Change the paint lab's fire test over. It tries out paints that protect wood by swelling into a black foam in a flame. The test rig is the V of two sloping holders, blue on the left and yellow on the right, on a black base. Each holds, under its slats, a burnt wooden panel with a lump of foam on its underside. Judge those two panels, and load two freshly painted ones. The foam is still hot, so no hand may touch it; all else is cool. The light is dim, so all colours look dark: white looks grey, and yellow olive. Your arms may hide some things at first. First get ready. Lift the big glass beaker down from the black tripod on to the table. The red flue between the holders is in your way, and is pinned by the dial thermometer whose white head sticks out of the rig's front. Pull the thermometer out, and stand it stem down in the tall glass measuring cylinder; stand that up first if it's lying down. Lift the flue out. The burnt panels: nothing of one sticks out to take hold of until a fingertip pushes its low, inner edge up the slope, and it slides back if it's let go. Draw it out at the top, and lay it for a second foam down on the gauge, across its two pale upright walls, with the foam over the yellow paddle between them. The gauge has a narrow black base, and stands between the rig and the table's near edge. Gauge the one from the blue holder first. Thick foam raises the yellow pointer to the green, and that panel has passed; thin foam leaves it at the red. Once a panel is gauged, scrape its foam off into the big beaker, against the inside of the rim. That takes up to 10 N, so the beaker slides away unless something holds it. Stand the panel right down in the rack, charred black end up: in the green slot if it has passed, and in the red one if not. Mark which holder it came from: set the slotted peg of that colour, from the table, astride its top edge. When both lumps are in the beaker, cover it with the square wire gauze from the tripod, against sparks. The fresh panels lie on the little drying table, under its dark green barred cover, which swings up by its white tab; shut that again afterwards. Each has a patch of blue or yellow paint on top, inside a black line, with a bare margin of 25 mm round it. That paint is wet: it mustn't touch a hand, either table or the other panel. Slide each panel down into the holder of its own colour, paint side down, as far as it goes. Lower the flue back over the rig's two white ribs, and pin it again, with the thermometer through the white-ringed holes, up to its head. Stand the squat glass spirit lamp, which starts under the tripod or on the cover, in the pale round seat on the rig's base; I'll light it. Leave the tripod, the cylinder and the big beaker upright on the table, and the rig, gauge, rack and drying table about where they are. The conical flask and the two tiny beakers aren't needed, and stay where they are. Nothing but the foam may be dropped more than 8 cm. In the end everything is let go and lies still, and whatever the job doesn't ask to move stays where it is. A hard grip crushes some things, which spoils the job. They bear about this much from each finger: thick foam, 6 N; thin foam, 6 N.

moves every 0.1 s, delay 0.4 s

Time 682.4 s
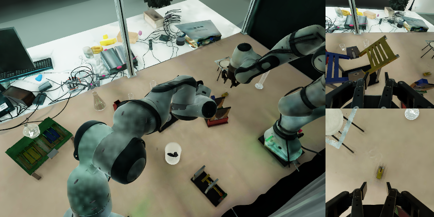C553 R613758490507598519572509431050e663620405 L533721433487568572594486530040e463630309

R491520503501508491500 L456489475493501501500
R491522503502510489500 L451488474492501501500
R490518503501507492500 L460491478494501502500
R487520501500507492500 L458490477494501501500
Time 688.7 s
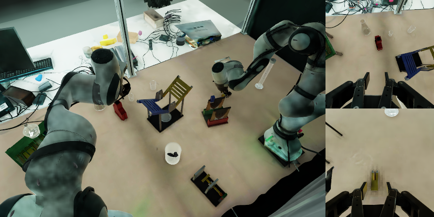C553 R614783491539589522551499414050e659632442 L448690405495596528592493540040e444619265

R494512505
R494511505
R494511505
R494511505
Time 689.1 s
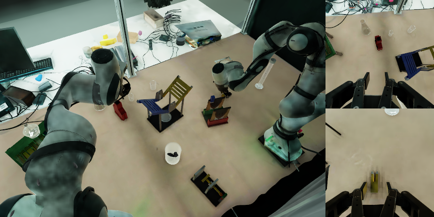C553 R615785492539589522552499414050e658633443 L448690405495596528592493540040e444619265

R495510504
R496508502
R497504501500500501460
R499501501500500500460
R500498500501500500460
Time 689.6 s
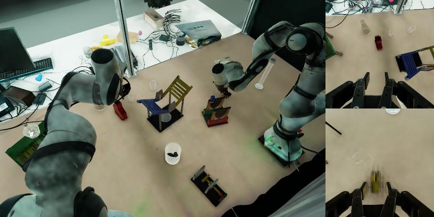C553 R614786492538590523552500414050e657633444 L448690405495596528592493540040e444619265

R501497500501500500462
R501497500501499500472
R502497500500499500481
R502497500500500500481
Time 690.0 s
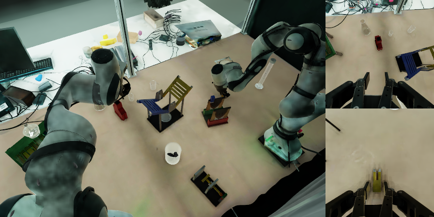C553 R613788493537590522551500414033e657635447 L448690405495596528592493540040e444619265

R502497500500500500482
R502497499
R502497499
R502497499
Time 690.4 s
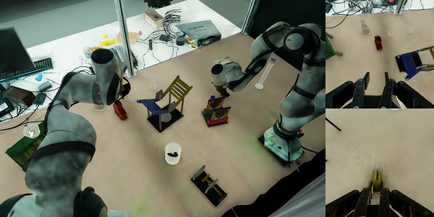C553 R613788493537590522551500414018e657635447 L448690405495596529592493540040e444619265

R502498499
R502498499
R502499498
R502500498
R502500498
R501500498
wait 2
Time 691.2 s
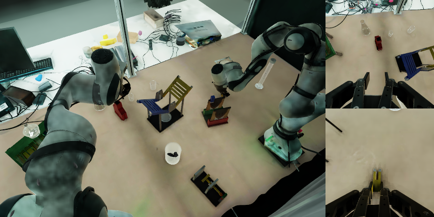C553 R613788493537590523551500414018e657635446 L448690405495596529592493540040e444619265

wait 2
R500477499499499500490
R500453500498498499490
R501432500495493497490
R503419500492487495490
R507415499489483492490
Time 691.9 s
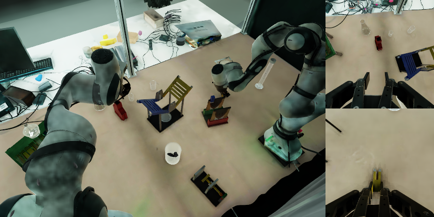C553 R613787493537590522551500414018e657634444 L448690405495596529591493540040e444619265

R509416497487480490490
R509418496485479490490
R506419497484479490490
R502421497483479490490
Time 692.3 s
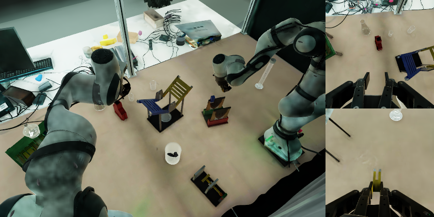C553 R611771493536592518557494418018e660627433 L448690405495596529591493540040e444619265

R500424496482480491490
R497432492481480491490
R495439489481480491490
R492450483481480491490
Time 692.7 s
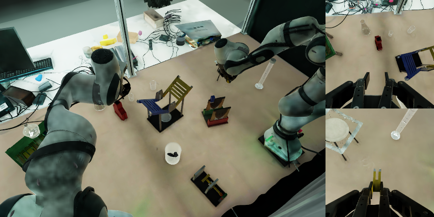C553 R614747493540591513571478434018e662621416 L448690405495596529591493540040e444619265

R489459479480480491490
R487470473480480491490
R485477470480481491490
R483486466480481491490
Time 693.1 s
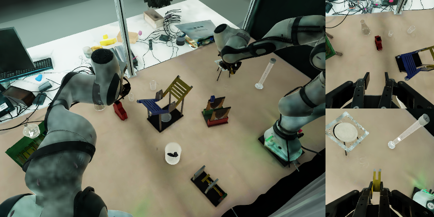C553 R614728491545589507581462455018e662620408 L448690405495596529591493540040e444619265

R482493465479481491490
R481496464479481491490
R481497464479481491490
R481497465479481491490
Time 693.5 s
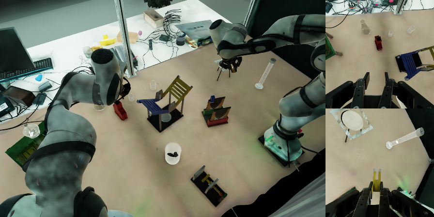C553 R612719483551586502584450480018e661620408 L448690405495596529591493540040e444619265

R481496465479482491490
R481496465480482491490
R480495466480481491490
R480495466480481491490
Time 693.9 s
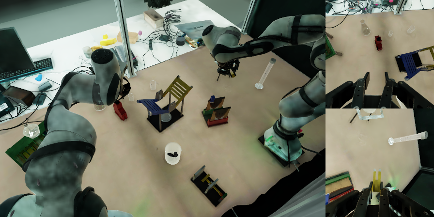C553 R608719472558581499581442507018e659621410 L448690405495596529591493540040e444619265

R481494467480481491490
R481494468481481491490e479513529
R481494470481481491490e477515529
R482494472482481490490
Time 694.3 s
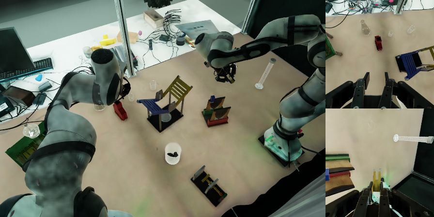C553 R604719460564576496573440534018e657622415 L448690405495596529591493540040e444619265

R483495474482481490490
R484496478482481490490
R484498482482480490490
R485499487483480490490
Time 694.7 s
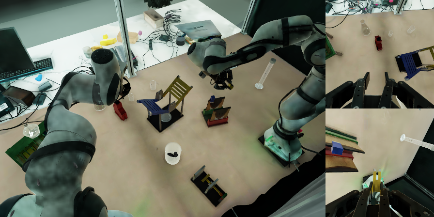C553 R599719448570571497559444559018e653624419 L448690405495596529591493540040e444619265

R486501491483479490490
R487503496484479490490
R488504499484479490490
R489505503484479490490
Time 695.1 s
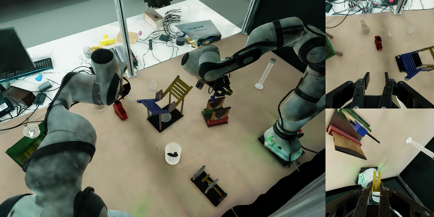C553 R596719438576565498542454578018e648627423 L448690405495596529591493540040e444619265

R490506506484479490490
R490507508484479491490
R491508510484479491490
R491509510485480491490
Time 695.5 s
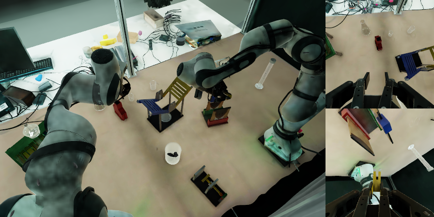C553 R595721433580560503521467592018e642631428 L448690405495596529591493540040e444619265

R491509511485480491490
R491513510488483492490
R491516510491486494490e482520513
R492513510494490495490e485517511
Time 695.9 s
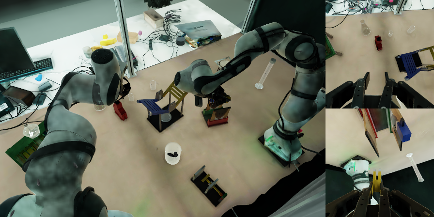C553 R594724432583555510498484599018e638635432 L448690405495596529591493540040e444619265

R492512510498494497490
R493512511501496498490
R493512511502497499490
R493512511502498499490
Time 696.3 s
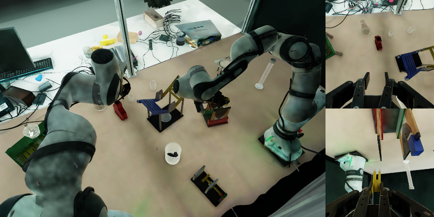C553 R594729432584552516482499598018e635639435 L448690405495596529591493540040e444619265

R493513511503498499490
R492514511503498500490
R492515510503498500490
R492512509503499501490
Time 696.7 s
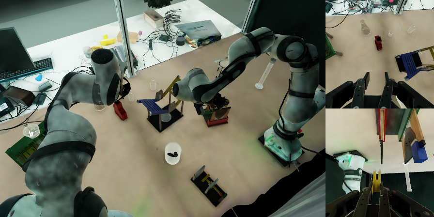C553 R594732432585551517479502598018e633641436 L448690405495596529591493540040e444619265

R492509509503499501490
R493506510504499501490
R493505510504499500490
R493505510504499500490
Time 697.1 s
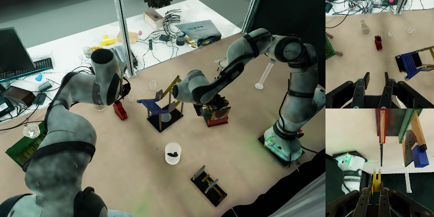C553 R594734432585550517479503598018e632642437 L448690405495596529591493540040e444619265

R493505510504499500490
R493504507503499500490
R494502504
R495500501
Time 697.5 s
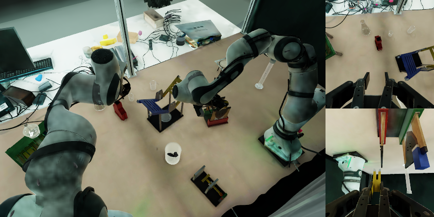C553 R594735432585550517479503598018e632643438 L448690405495596529591493540040e444619265

R497499500
R499498500
R501497501
R502497501
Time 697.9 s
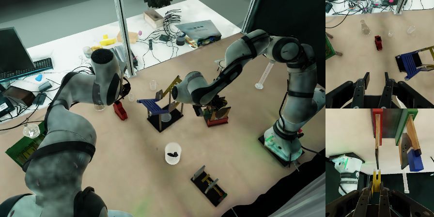C553 R593737435584550519477501597018e631644438 L448690405495596529591493540040e444619265

R502497500
R501498500
hold
hold
